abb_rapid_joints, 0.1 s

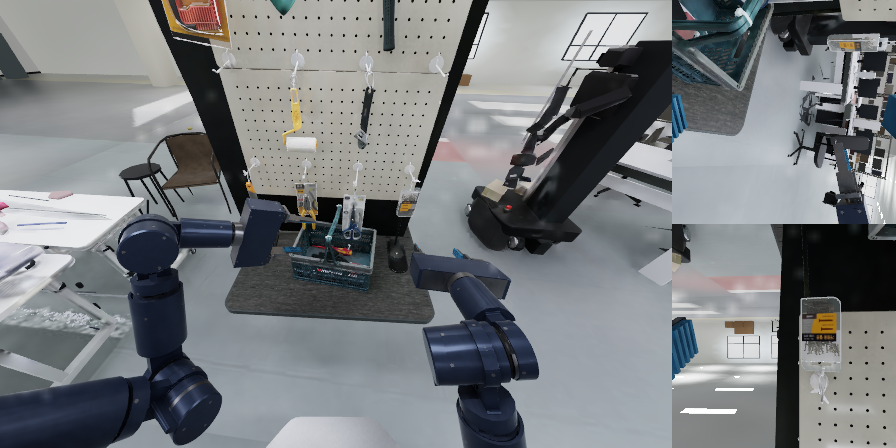R joints 102 -128 49 114 -62 -82 18, 527 -260 321, 91 -14 -40, 15 99 0, 92. L joints -115 -115 115 -122 -18 98 -69, 561 83 338, 46 -76 -45, 19 -41 89, 92. Torso joints 546. Base. Head 0 40. Camera 147 -1 727, 77 0 -64, 0 -100 1
T_ROB_R: MoveAbsJ [101.7,-127.9,49.1,113.9,-62.4,-82.2,17.9], vmax, fine, tool0;
T_ROB_R: g_MoveTo 91.9;
T_ROB_L: MoveAbsJ [-115.2,-114.8,114.5,-122.4,-17.9,98.1,-68.8], vmax, fine, tool0;
T_ROB_L: g_MoveTo 91.7;
Set_torso [545.8];
Set_base [0.0,0.0,0.0];
Set_head [0.0,40.0];

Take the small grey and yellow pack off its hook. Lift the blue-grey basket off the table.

T_ROB_R: g_MoveTo 90.8;
Set_base [9.8,1.1,0.2];
Set_head [0.0,39.9];
